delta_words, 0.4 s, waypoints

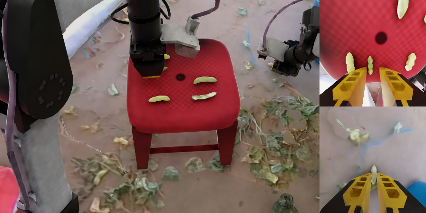R 326 672 579, -17 86 48, 39 -39 83, 11. L -45 448 389, 2 100 -9, 5 -9 -99, 27. Camera 687, -5 84 54, 100 6 0

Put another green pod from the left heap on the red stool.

R right 1 up 19 away 2 tipaway 1 tipright 1 close 2 L left 7 up 25 away 2 tipaway 2 ccw 2 tipright 1 open 1
